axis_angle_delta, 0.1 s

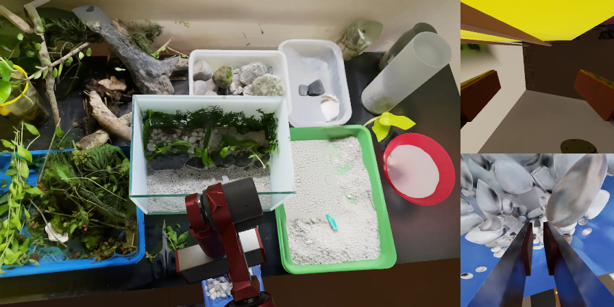R 386 -131 35, -35 -25 -90, 18 -96 20, 12. L 342 497 392, 29 0 -96, -96 -1 -29, 92. Camera 418 -54 780, 31 -12 -94, -8 -99 10

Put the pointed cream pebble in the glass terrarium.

right position: 0.0 0.0 0.0; gripper: 1.1
left rotation: 0.39 -0.33 0.86 0.2
